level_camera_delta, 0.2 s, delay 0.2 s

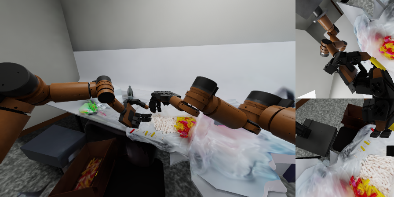R 45 332 599, -32 95 -5, -39 -18 -90, 28, tips -91 -77 146, -108 -126 143, -62 -117 142, -37 -90 43, -19 -109 34. L 1 350 606, 98 -20 -4, 20 98 -5, 61, tips -96 72 151, -109 134 156, -86 152 152, -37 90 42, -19 109 34. Base. Camera 570, 0 38 93, 100 0 0

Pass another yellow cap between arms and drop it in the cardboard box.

R500500500500500500498t500500500i500500501m500500500r500500500l500500500 L506497501501500500499t499501499i499501500m500500500r500500500l500500500 B500500500
